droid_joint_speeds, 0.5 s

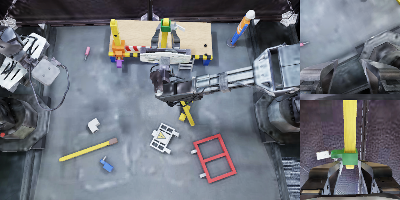R joints -5 29 7 -90 90 -53, 247 -43 212, 100 -6 0, 6 100 0, 28. L joints 31 -36 37 0 89 59, 90 330 212, 0 0 -100, -88 48 0, 41. Camera -177 20 787, 31 -1 -95, -3 -100 0

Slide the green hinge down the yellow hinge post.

[0.00, 0.05, 0.01, 0.00, 0.00, 0.07, 1.00, 0.00, 0.00, 0.00, 0.00, 0.00, 0.00, 0.32]
